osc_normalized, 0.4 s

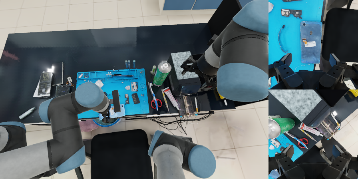R 320 -398 289, -4 0 -100, -67 -74 3, 85. L 250 -5 115, 0 1 -100, -99 -10 0, 84. Camera 138 -138 755, 31 -2 -95, -7 -100 0

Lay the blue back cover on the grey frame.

[0.000, 0.000, 0.000, 0.000, 0.000, 0.000, -1.00, 0.000, -0.002, -0.003, 0.000, 0.000, 0.000, -0.98]
